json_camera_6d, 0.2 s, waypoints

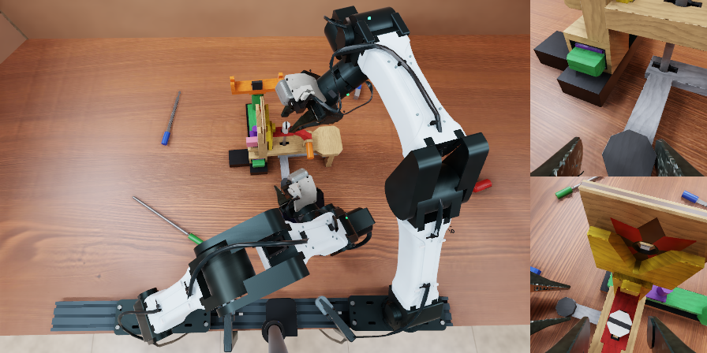R 52 -114 666, -65 46 60, -37 -89 28, 38. L 50 23 781, -43 -61 67, 89 -43 18, 45. Camera 787, 0 -31 -95
{"right": {"position": [0.052, -0.114, 0.666], "rotation": [-0.658, 0.041, -0.752, -0.373, -0.885, 0.278], "gripper": 0.038}, "left": {"position": [0.050, 0.023, 0.781], "rotation": [-0.180, -0.666, -0.724, 0.886, -0.430, 0.175], "gripper": 0.045}}

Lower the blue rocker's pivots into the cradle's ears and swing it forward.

{"right": {"position": [0.076, -0.137, 0.659], "rotation": [-0.595, 0.008, -0.804, -0.311, -0.924, 0.221], "gripper": 0.038}, "left": {"position": [0.061, 0.026, 0.748], "rotation": [-0.205, -0.666, -0.717, 0.888, -0.435, 0.150], "gripper": 0.046}}
